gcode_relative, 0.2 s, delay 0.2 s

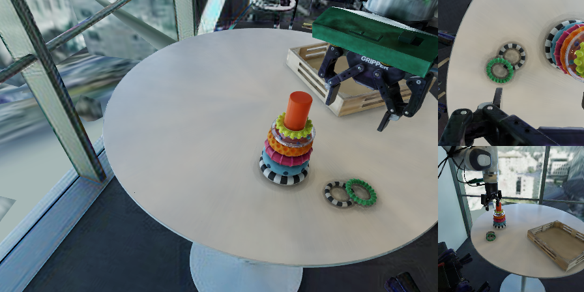R 501 125 186, -2 2 -100, 97 24 -2, 88. Camera 285 501 500, 61 -34 -72, -49 -87 0

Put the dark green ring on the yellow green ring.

G91 G1 X-15.3 Y-11.3 Z-22.6 A0.1 B0.1 C-3.3 S88.2
